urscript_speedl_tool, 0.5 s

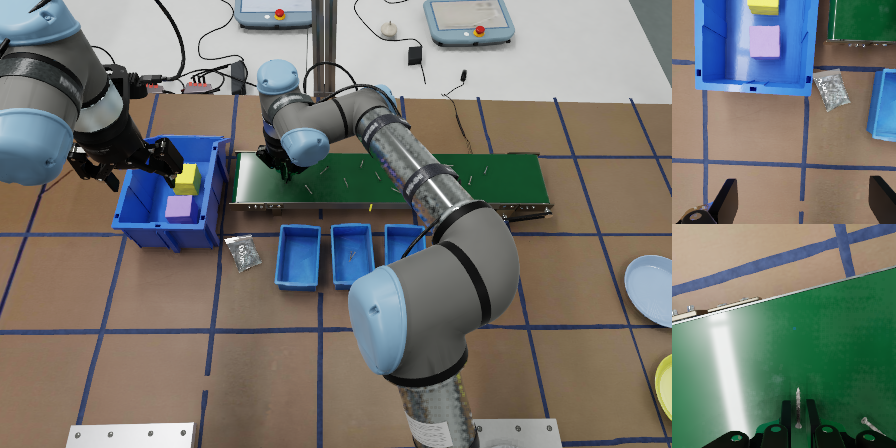R -100 893 596, 0 100 -1, 97 0 -22, 13. L -298 609 381, 1 100 1, 100 -1 7, 88. Camera 915, 2 89 46, 100 -2 0

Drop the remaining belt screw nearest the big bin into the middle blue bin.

speedl(in_tool([0.001, 0.000, 0.010, 0.00, 0.00, 0.00]), a=5) # right
rq_move(216) # right
speedl(in_tool([0.000, 0.000, 0.000, 0.00, 0.00, 0.00]), a=5) # left
rq_move(0) # left
